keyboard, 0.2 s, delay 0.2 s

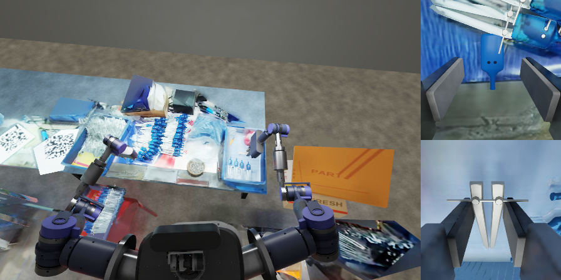R 271 1288 706, -26 96 3, -11 1 -99, 24. L -496 1276 655, 3 98 17, 99 0 -16, 50. Camera 1320, 1 85 53, 100 -2 0

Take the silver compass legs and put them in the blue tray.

R> z16 L> f2
